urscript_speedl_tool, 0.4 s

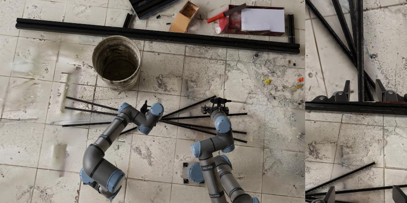R 391 1974 381, 1 88 47, 100 -1 -1, 87. L 71 2257 360, 0 100 0, 25 0 97, 42. Camera 2386, 2 98 20, 100 -2 0

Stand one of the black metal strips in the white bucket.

speedl(in_tool([0.000, 0.000, 0.000, 0.00, 0.00, 0.00]), a=5) # right
rq_move(1) # right
speedl(in_tool([0.000, 0.000, 0.001, 0.00, 0.00, 0.00]), a=5) # left
rq_move(134) # left
